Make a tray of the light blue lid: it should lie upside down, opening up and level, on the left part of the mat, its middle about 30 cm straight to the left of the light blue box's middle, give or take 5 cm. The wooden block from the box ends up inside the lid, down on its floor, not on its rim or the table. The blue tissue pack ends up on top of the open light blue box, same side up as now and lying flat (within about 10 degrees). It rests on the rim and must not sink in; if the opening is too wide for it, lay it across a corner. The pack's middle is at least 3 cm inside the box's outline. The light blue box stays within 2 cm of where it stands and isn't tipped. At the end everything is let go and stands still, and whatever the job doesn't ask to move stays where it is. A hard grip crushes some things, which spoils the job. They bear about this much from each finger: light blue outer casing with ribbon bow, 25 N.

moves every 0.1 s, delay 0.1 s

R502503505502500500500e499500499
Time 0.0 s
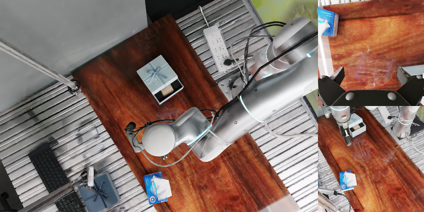C584 R499826242496600497545499411096e596680301

R507512518507501499500e497501498
R516523536513502498500e495501495
R523532552519501497500e492502493
R527536566524501498500e490502491
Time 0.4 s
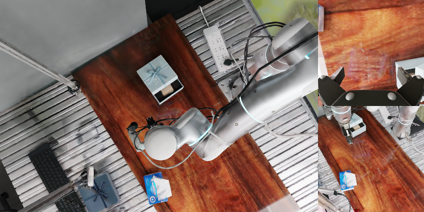C584 R502832255496599514543514411096e595680299

R528534573527501499500e489503489
R529528575528499500500e489503488
R524521574527498503500e489503489
R519514568525497504500e490503489
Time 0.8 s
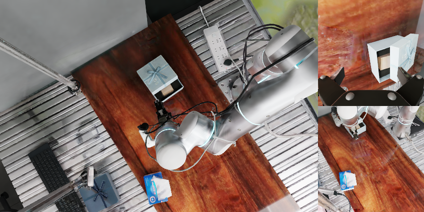C584 R508841283492586550540549423096e591681296

R517509559522496504500e490503489
R511504547518496505500e492503490
R509502534514496504500e494502493
R507501521509497502500e496502495
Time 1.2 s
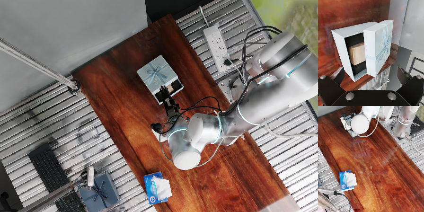C584 R511842301482569570538570440096e588682292

R505502509503498500500e498501498
R502501503
hold
hold
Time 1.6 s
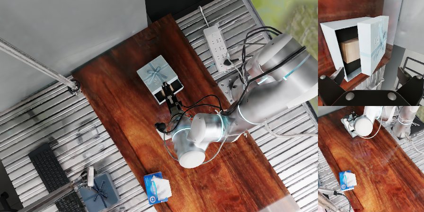C584 R513843304481568571539572443096e587682292

hold
hold
R497502504501500499460
R493505508501500499460
R492507511500501500460
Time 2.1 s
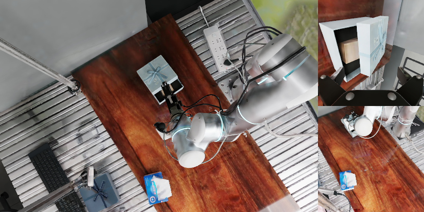C584 R511844305481567572540572443078e587683291

R492507514500501500472
R496505511501501499491
R497504512501501499494
R495504510
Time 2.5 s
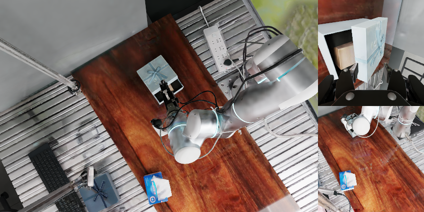C584 R509845308481567572541572444050e584683291

R495504512
R498503509e494501506
R498502508e495501507
R496501505
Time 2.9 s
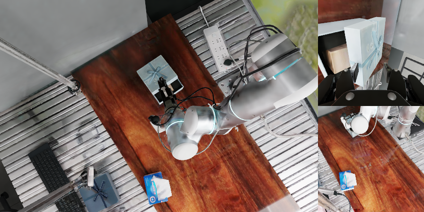C584 R507846312482567572540572444050e583684292

R495501505
R496501506
R497500507
R497501507
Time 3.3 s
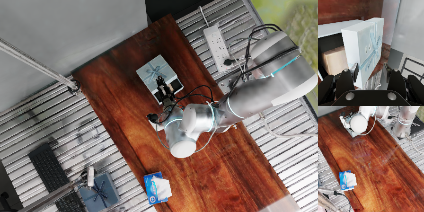C584 R505846313481567572541572444050e582684293

R497501507
R498501507
R499501506
R499501505e496501507
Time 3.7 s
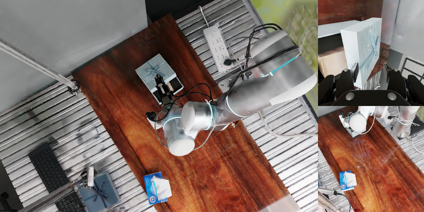C584 R504846315481567572540572443050e581684294

R499501505e496501508
R498501502
R497500500
R498500502
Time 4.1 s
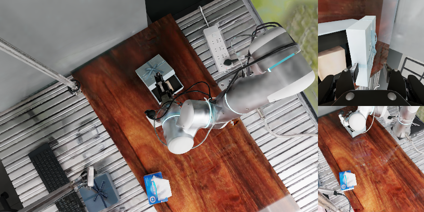C584 R503846317481567572540572444050e581684296

R498501502
R498501503
R498501504
R498500504
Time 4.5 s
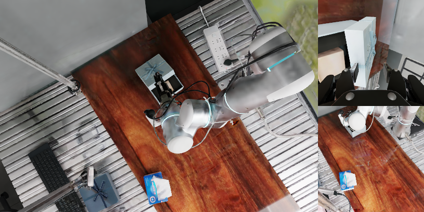C584 R502846318481567572540572444050e580684296

R498500504
R498501504
R498501503e497501507
R500501502e497501507
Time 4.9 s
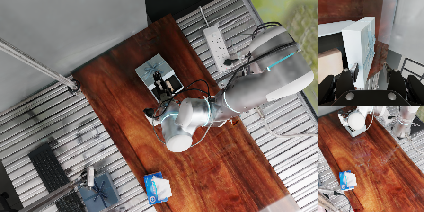C584 R502846319481567572541572444050e580684297

R500501499
R499500497
hold
hold
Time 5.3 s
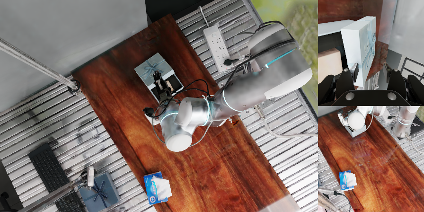C584 R502846319481567572540572443050e579684298

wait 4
R503504497
R506508493
R507510490
R508510489
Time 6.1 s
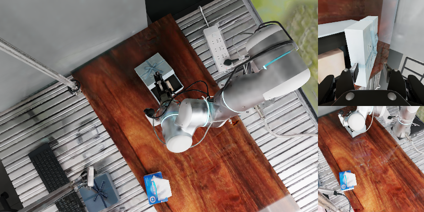C584 R503849317482567572540572443050e578685297

R505507493
R502506497499500500500
R501506500
R501506502
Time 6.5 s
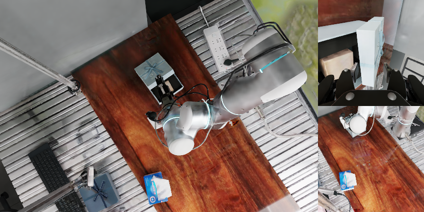C584 R504851315481568571539572442050e576686296

R501505504e492503505
R500505505e492503506
R499505504
R498506504
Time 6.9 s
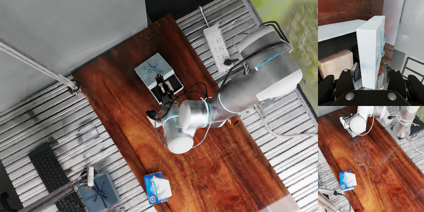C584 R504853316482568571540572442050e574687297

R497507507
R497506507
R498505506
R497504501502500501500
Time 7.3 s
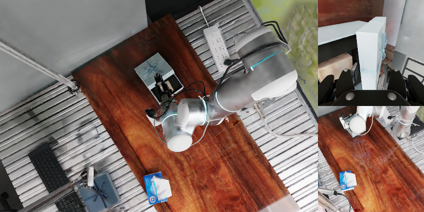C584 R503855318482568571540572443050e571688297

R497504499503499501500
R498501496506498503500e487507494
R498495496508498506500e487508491
R500494496507499505500
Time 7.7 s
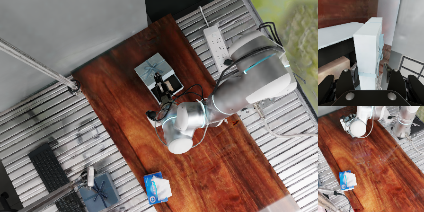C584 R502855319478560577535578449050e568690294

R500491500507500505500
R499494501504500503481
R499499498501499500481
R499500499500500500482
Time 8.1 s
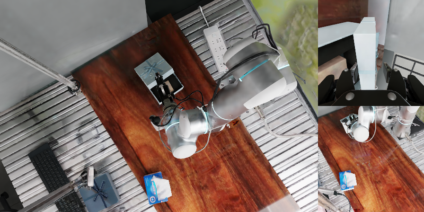C584 R502853319475555580532583453033e566691292

hold
hold
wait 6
R500494500
R500488500
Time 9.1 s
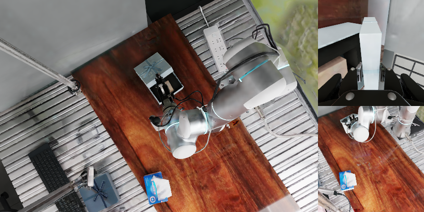C584 R502852319476555580532583453032e567691292

R499483499
R500487499
R501488499
R502487499
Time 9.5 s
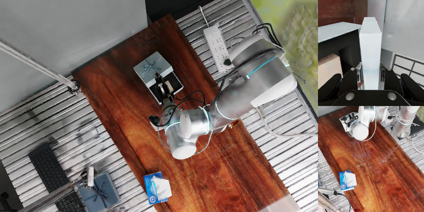C584 R502847319476555580532583453032e571689293

R501484498
R500484498
R500489498e507496509
R501489498e507497509
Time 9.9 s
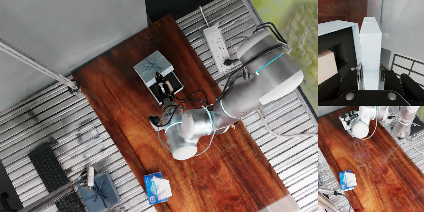C584 R502842318476554580532583454032e575686296

R502487497
R501484495
R500483495
R500488496
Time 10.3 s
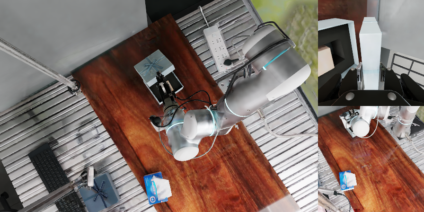C584 R503837318476555580532583453032e578685298

R499494496
R500498498
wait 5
R502495497
R504491493499500499500
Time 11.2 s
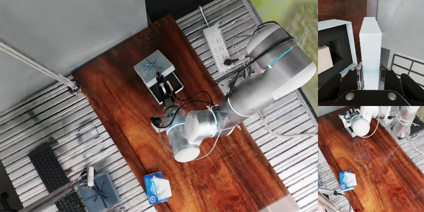C584 R504835317476555580532583453032e581684299

R503489489
R501487488498500500500
R502488488497500499500
R501487488
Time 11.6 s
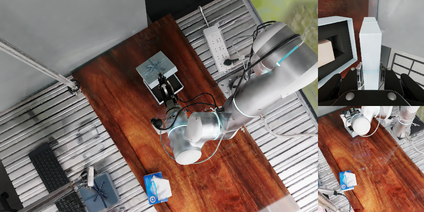C584 R506831314478557579534581451032e585682300

R500490492
R502493490497499499500
R505494488496500498500
R503492486495500499500
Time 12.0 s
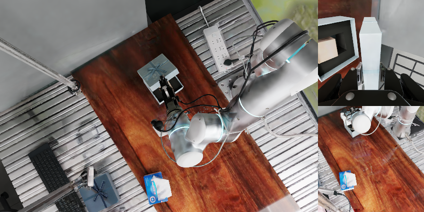C584 R508828310479560577535578449032e590681302

R503492486495500499500
R503491487496500499500
R503491487496500498500
R502494490497500499500
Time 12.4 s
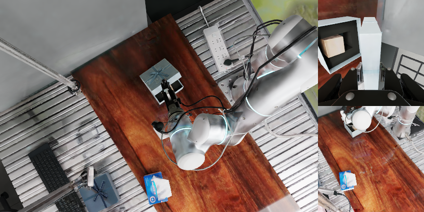C584 R510825305481565573538574444032e595680303

R501494489496500499500
R505495489495501497500
R503493486494501498500
R502493485493500498500
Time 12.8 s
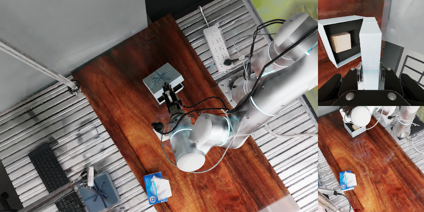C584 R512823301484570569541569440032e599679305

R503494486493500498500
R503494489495501498500
R503494489495501498500
R503494487493501497500
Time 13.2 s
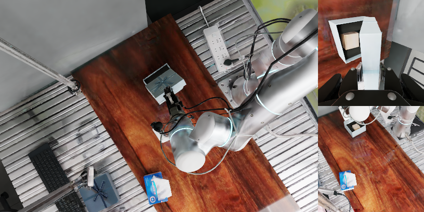C584 R515822296488576564543562434032e604679307

R503493486492501497500
R502492486492501497500
R501493488494500498500
R502494488494501498500
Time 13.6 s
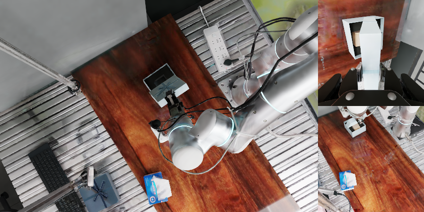C584 R517820291492583556546552429032e608679309

R504496487492501496500
R503495487491501496500
R501494488492501497500
R502497488492501496500
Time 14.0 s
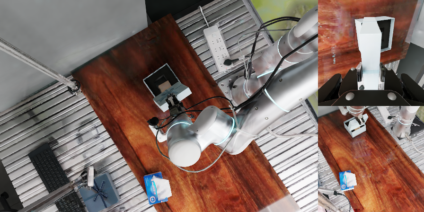C584 R520819286498589546550541423032e611678310

R503500487491502495500
R503500488490502495500
R500499491492502497500
R499501492493502498500
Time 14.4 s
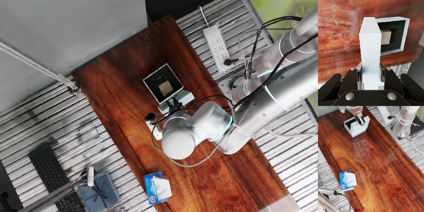C584 R523819281506594535551527419032e612678310

R502504490492501496500
R504506491491502495500
R501504493493502496500
R501505494493502496500
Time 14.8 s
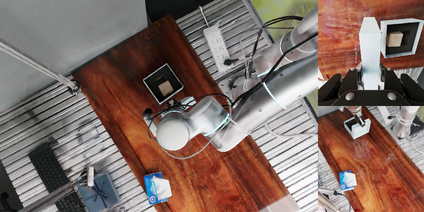C584 R525821277512596524552515416032e612678310

R502507491491501495500
R502508492491502495500
R501507495493502496500
R501507494493501496500
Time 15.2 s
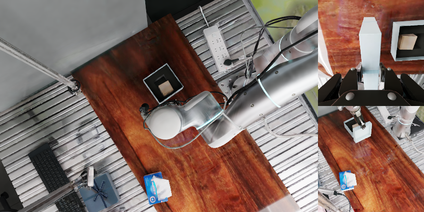C584 R527824273519597512553501415032e610678310

R502508492491502495500
R502509492491502494500
R500506496494502496500
R501507494493502496500
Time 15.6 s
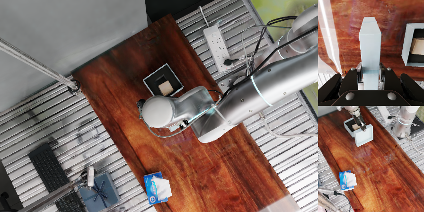C584 R529827269526597501551487415032e606679309

R503508492491501494500
R502510493491502493500
R499506497494502496500
R499506496494502496500
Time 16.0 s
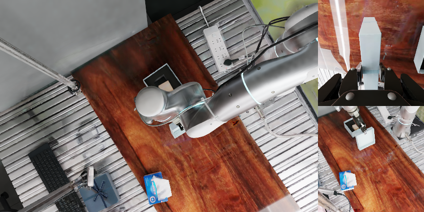C584 R531830265533594490550473417032e600679308

R502507492491502495500
R503510493490502493500
R502511494490502493500
R501511493490502493500
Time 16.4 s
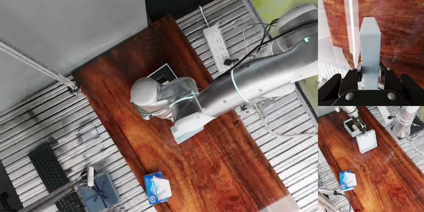C584 R533833261541588476547457423032e593680308

R502510494490502493500
R501511494490502493500
R501511494490502493500
R501512494490502493500
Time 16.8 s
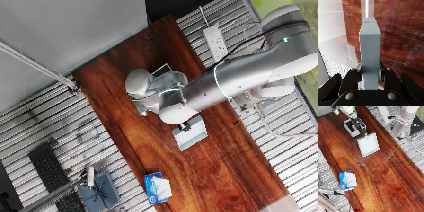C584 R535837257549579463541442430032e584683309

R499508497495502496500
R499509498495502496500
R501509494492501495500
R503513495491502493500
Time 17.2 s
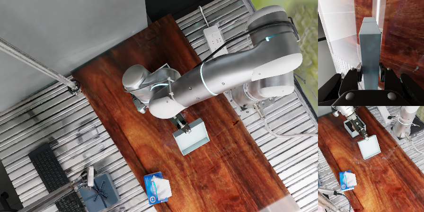C584 R536840254553571454537432437032e575687310

R501511497494502495500
R499512498497502497500
R499513497e484509506
R500516498498501498500e483510506
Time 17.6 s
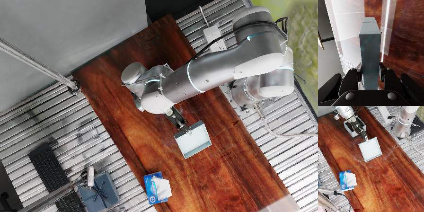C584 R537844253556566449533427441032e566691312

R503515496497500498500
R502516496
R501512498499501499500
R501508500499500499510
